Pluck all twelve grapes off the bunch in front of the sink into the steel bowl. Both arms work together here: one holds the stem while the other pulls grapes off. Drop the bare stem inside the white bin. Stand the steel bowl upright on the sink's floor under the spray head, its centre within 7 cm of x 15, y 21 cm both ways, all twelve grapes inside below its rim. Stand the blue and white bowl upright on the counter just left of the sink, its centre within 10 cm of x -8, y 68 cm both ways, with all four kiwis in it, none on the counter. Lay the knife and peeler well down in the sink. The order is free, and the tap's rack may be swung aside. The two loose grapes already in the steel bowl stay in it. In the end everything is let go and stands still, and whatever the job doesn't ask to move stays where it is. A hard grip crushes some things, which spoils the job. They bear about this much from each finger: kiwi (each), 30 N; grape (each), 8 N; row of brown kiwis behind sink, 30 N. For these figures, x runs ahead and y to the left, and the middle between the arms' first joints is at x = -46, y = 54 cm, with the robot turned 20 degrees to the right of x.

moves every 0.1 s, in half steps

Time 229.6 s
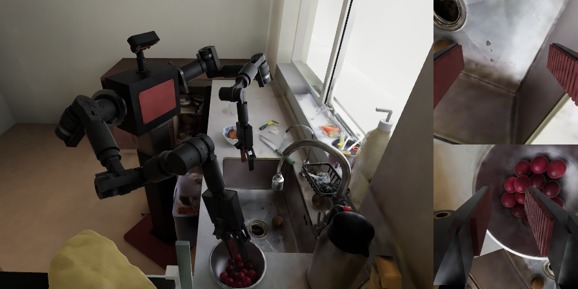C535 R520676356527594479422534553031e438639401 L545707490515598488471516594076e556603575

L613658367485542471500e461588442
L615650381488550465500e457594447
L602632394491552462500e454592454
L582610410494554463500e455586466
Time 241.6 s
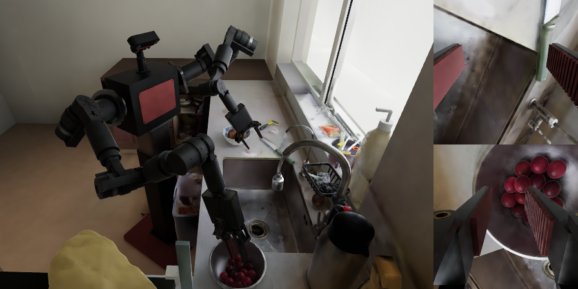C535 R520676356527594479422534553031e438639401 L551681512549586515577450539075e524567567

hold
hold
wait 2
L508502490497498499500e504504499
L526510460486496497500e512512497
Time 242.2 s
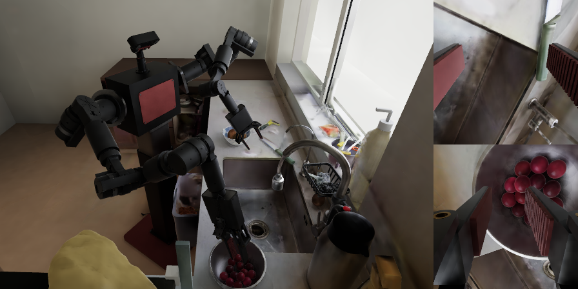C535 R520676356527594479422534553031e438639401 L552682510549586513576450541075e525568567

L552518421474494494500e519524492
L579524388464492490500e527538486
L597526366455492487500e533548485
L611524354449492486500e539556486
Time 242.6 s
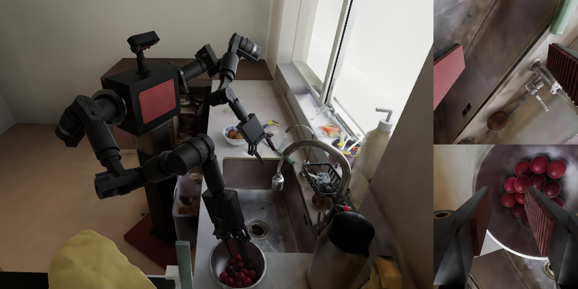C535 R520676356527594479422534553031e438639401 L568686485555583491570460559075e530576564

L616520351449496489500e540564487
L615518356450500491500e542568491
L608518371453502491500e540570492
L593520388457504493500e537570494
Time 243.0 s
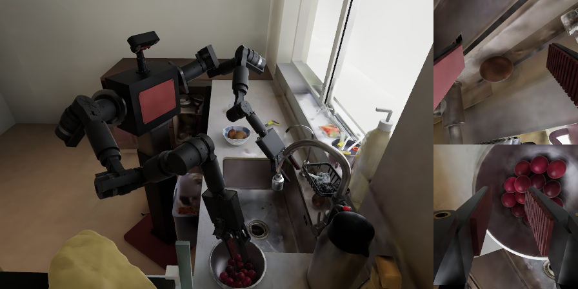C535 R520676356527594479422534553031e438639401 L590688455560571463567480571075e537589562

L575522408465508495500e533566499
L558526429473510496500e530560501
L543528449480510499500e524552503
L529526468487508499500e517538503
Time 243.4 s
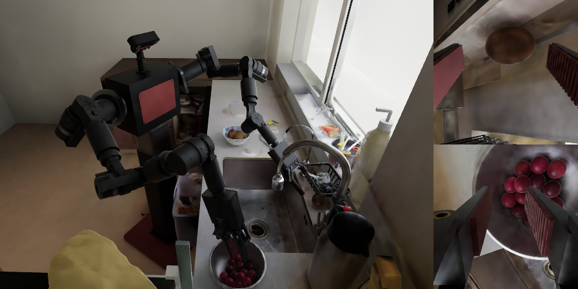C535 R520676356527594479422534553031e438639401 L600693441558561446571493570075e543600562

L518518483494506499500e508524502
L505508494e503510501
hold
hold
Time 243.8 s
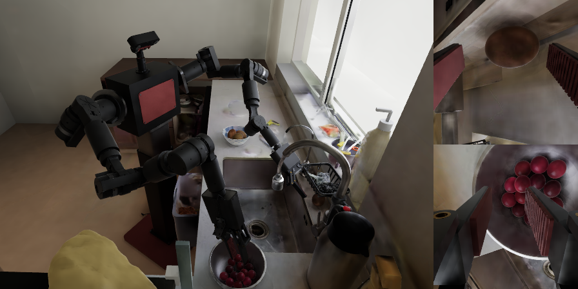C535 R520676356527594479422534553031e438639401 L602694440557560444573494568075e544603562

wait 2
L511506498
L518510495
L520514491
L515516487
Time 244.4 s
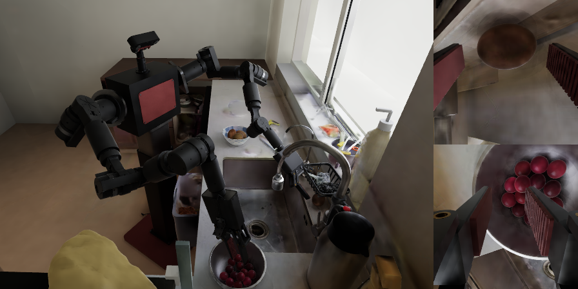C535 R520676356527594479422534553031e438639401 L606696438557560444573494568075e543606561

L513516484498502501500
L513516484
L515516487
L515516487499500503500
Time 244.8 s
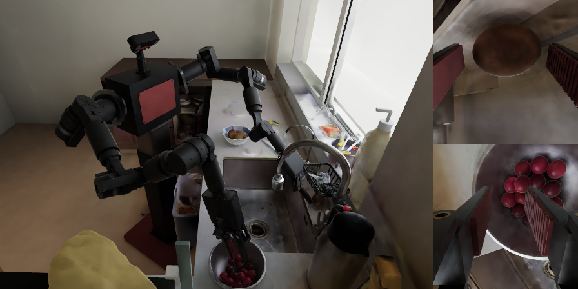C535 R520676356527594479422534553031e438639401 L609699435557560443574494567075e541612559

L513516487
L511516488
L506512491
L504510495
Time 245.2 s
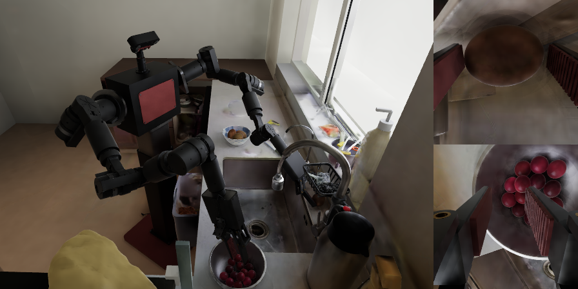C535 R520676356527594479422534553031e438639401 L612701433556560443574494567075e539618558

L501506497501500502495
L499502498501500502495
L499500498498500501495
L500500500498500501494
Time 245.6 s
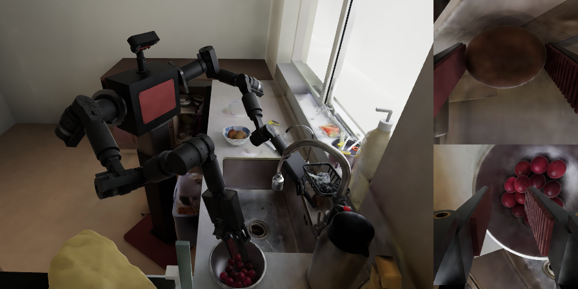C535 R520676356527594479422534553031e438639401 L611701433556561443574495567069e539619558

L500502500500500500494
L500500500500500500495
L497500499500500500494
L500500500500500500494
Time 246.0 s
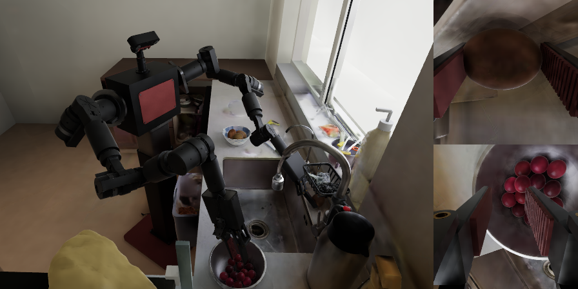C535 R520676356527594479422534553031e438639401 L611702433556561443574495567060e539619558

L500500500500500500495
L500500500500500500494
L500500500500500500494
L500500500500500500495
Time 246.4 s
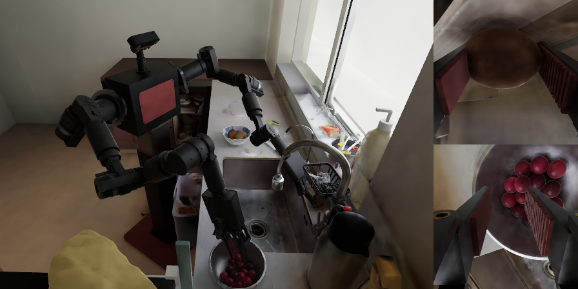C535 R520676356527594479422534553031e438639401 L611702433556561443574495567055e539619558

L500500500500500500494
L500500500500500500495
L500500500500500500495
L500500500500500500507
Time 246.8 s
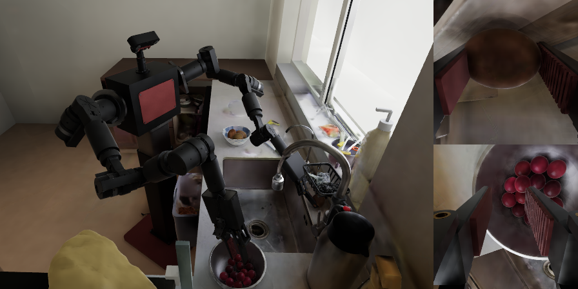C535 R520676356527594479422534553031e438639401 L611702433556561443574495567055e539619558

L500498500
L495490506
L486484512
L484482516
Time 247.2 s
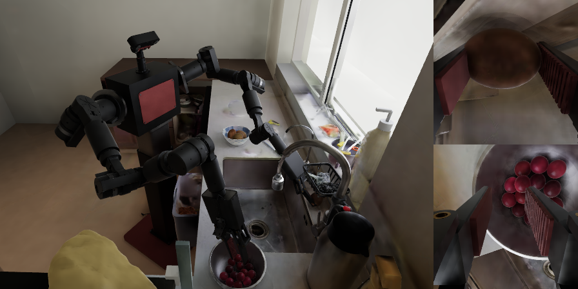C535 R520676356527594479422534553031e438639401 L609701434555561443574496568055e541614559

L485482517499502498500
L492486513
L490486514
L487484516
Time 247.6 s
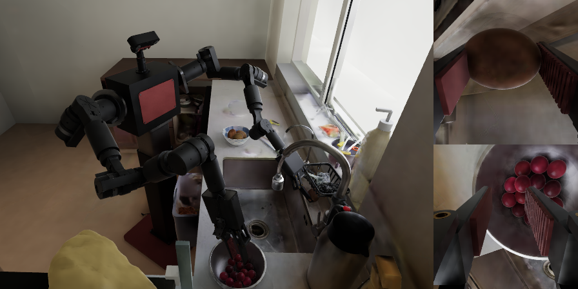C535 R520676356527594479422534553031e438639401 L606698438555560443574496567055e544608561

L490486514
L497492507
hold
hold
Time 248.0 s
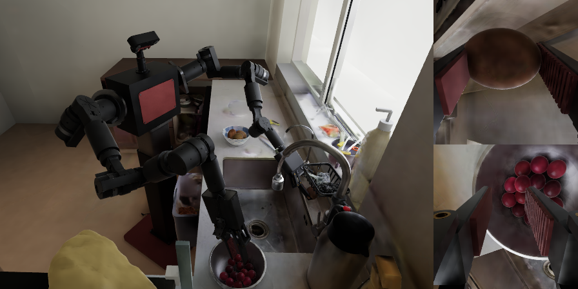C535 R520676356527594479422534553031e438639401 L606697439555560443574496567055e545605563

hold
L496500505e505498504
L486500522500494507500e510486510
L466500545504488517500e516470520
L437496567510484525500e523456530
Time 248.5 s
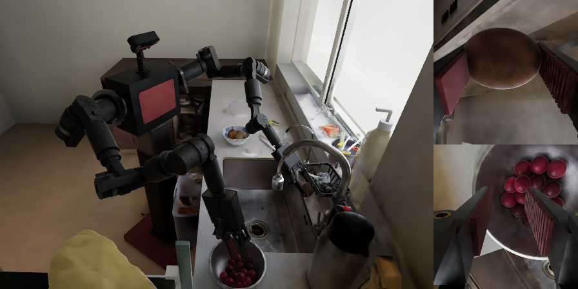C535 R520676356527594479422534553031e438639401 L601697446554566448570499571055e548600566

L403490585513484530500e528446541
L367480603516488535500e532440553
L336464622522496536500e534436564
L316444642527504532500e532436572
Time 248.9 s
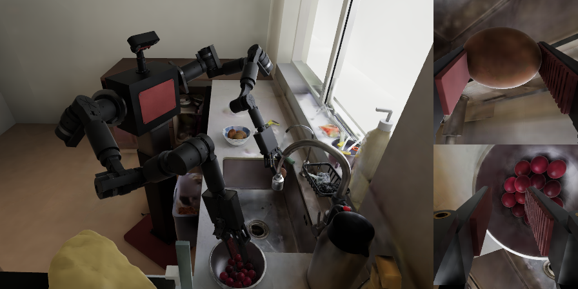C535 R520676356527594479422534553031e438639401 L572693469539584462565504576055e554589577

L308428662531514527500e530440576
L319416679532524519500e528446580
L348410689530530511500e526454581
L381416690528534502500e522462579
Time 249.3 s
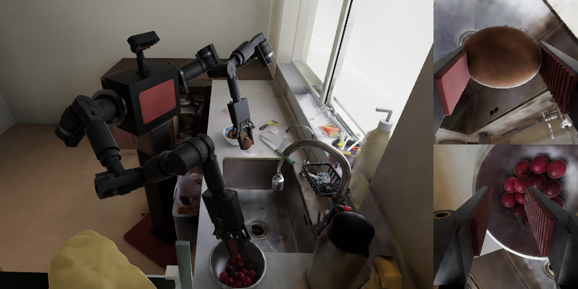C535 R520676356527594479422534553031e438639401 L538677507524595478577495563055e559579593

L420428678524534496500e518472570
L453442651519530492500e515480560
L476458613513522491500e510486544
L490476567508512494500e504492524
